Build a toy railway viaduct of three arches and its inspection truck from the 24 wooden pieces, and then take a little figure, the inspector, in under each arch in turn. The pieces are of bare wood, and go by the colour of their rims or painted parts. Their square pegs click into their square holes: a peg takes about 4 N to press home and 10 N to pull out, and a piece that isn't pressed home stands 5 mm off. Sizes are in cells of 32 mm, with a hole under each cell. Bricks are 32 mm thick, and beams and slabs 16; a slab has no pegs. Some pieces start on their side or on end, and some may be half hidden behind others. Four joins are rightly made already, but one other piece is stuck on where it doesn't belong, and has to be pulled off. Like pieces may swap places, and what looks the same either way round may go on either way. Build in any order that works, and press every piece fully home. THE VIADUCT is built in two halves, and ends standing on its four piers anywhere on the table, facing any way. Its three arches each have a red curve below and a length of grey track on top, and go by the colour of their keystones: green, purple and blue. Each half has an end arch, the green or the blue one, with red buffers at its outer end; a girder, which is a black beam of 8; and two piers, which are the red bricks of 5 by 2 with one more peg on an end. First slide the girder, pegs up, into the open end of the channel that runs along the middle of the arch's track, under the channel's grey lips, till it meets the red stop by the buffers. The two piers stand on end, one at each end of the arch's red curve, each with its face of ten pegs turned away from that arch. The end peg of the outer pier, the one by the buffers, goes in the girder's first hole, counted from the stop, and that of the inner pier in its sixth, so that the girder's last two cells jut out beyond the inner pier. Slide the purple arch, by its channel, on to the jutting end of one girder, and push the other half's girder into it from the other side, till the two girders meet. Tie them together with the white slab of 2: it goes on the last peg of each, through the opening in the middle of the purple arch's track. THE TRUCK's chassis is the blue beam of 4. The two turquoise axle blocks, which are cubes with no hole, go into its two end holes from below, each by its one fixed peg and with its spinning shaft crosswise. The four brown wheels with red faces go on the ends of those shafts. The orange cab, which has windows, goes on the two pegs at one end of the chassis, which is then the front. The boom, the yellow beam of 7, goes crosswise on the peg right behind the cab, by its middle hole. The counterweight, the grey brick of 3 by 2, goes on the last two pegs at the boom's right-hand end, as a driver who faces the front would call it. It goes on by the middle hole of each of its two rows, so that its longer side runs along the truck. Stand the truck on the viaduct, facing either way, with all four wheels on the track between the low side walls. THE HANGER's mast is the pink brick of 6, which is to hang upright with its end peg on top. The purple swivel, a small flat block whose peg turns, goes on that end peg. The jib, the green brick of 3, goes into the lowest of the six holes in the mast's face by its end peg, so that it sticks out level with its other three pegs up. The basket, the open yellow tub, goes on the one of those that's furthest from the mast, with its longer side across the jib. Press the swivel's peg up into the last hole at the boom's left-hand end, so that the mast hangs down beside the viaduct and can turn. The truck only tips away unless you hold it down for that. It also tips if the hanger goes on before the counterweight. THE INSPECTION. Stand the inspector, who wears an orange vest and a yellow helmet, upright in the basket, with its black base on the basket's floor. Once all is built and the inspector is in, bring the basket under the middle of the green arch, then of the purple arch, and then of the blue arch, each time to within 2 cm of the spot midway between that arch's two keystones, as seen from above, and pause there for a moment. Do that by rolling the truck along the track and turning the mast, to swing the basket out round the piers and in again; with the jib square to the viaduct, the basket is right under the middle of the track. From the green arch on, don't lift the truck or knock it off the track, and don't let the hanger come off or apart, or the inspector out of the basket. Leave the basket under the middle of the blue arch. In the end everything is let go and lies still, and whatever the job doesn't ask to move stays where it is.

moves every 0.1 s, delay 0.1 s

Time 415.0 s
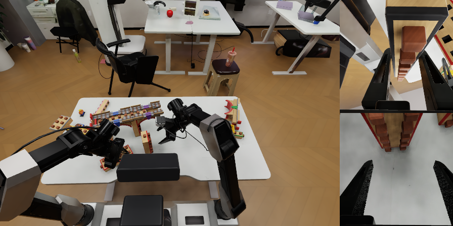C551 R490673349431572491487501599067 L455665318534593515523476594031

R528499513500513499500
R531500514500515498500
R527501512500512498500
R527499512500513499500
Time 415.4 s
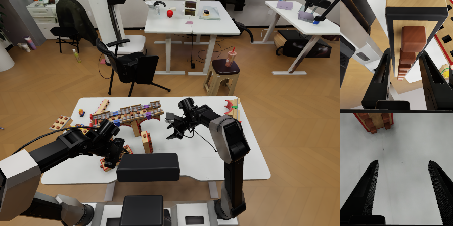C551 R501673355432573504506501600060 L455665318534593515523476594031

R531500514500516498500
R528500512500513498500
R528499512500513499500
R531500514500515498500
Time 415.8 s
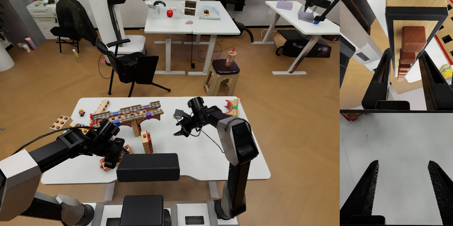C551 R512673361436575517526501596060 L455665318534593515523476594031

R527500512500512498500
R527499512500513499500
R532500514500516499500
R528500511501513498500
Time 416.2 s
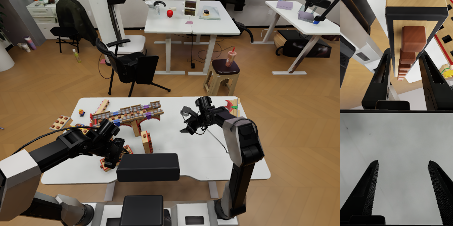C551 R523673366442577528545501589060 L455665318534593515523476594031

R528499512500513498500
R531500513500515498500
R527500512500513499500
R527499512500513499500
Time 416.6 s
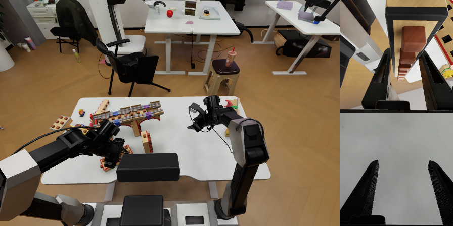C551 R533673371450578537559499581060 L455665318534593515523476594031

R532500514500515498500
R528499512501512498500
R528499512501513498500
R532499514500516498500
